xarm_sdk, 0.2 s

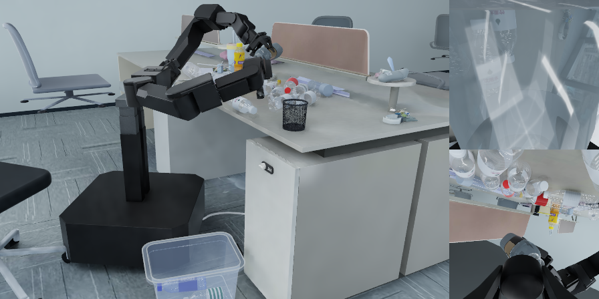R 497 -223 918, 13 94 -32, -98 7 -19, 32. L 522 10 962, 68 -36 -64, 54 -34 77, 54. Camera 528 -1825 1189, -10 93 -34, 99 11 0
right.set_servo_cartesian([496.8, -222.7, 917.8, -149.7, 68.2, -65.8])
right.set_gripper_position(273)
left.set_servo_cartesian([521.7, 9.8, 962.1, 129.5, -2.0, 60.3])
left.set_gripper_position(461)

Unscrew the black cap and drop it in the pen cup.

right.set_servo_cartesian([534.9, -248.6, 907.1, -186.7, 63.0, -109.8])
right.set_gripper_position(181)
left.set_servo_cartesian([521.6, 9.6, 962.3, 129.5, -1.9, 60.2])
left.set_gripper_position(370)
